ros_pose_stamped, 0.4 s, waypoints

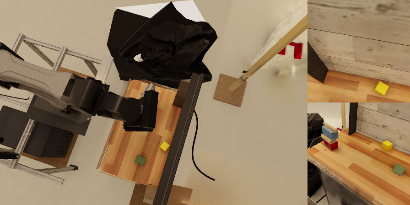R 307 14 221, 69 15 -71, 21 -98 0, 44. Camera 369 -92 962, -7 22 -97, 95 31 0
pose: {position: {x: 0.3071, y: 0.0139, z: 0.2213}, orientation: {x: -0.919, y: -0.098, z: -0.379, w: 0.042}}
gripper: {position: 0.0439}

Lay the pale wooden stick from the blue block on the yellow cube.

pose: {position: {x: 0.2470, y: 0.0443, z: 0.1678}, orientation: {x: -0.880, y: -0.364, z: -0.278, w: 0.123}}
gripper: {position: 0.0442}
